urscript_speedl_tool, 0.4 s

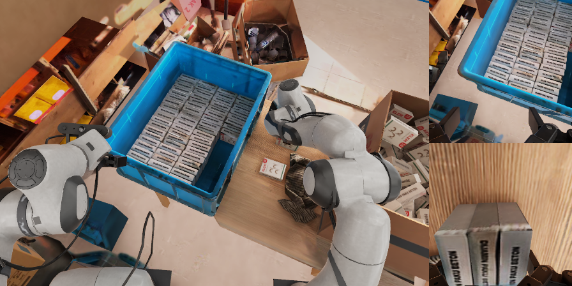R 368 1112 631, 27 96 -5, 39 -6 92, 88. L -313 761 350, 3 88 47, 100 1 -8, 88. Camera 1152, 1 88 47, 100 -1 0

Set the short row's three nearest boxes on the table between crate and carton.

speedl(in_tool([0.001, 0.000, 0.000, 0.00, 0.00, 0.00]), a=5) # right
rq_move(1) # right
speedl(in_tool([0.000, 0.000, 0.000, 0.00, 0.00, 0.00]), a=5) # left
rq_move(0) # left
